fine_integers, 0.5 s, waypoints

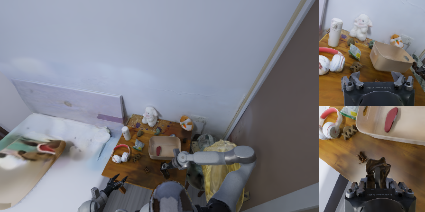R 363 -17 159, 14 45 -88, 14 -89 -43, 44. L 322 297 214, 75 -53 -39, -38 -84 39, 80. Camera -63 31 1343, 69 -4 -72, -8 -100 -2
36327,-1665,15950,-26698,-1399,-2266,4416,32153,29741,21376,22365,-1971,12839,8029

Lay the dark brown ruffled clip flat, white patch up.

39919,7235,23173,-22184,-4915,-1993,0,35242,24532,24554,17007,-38,11627,8014
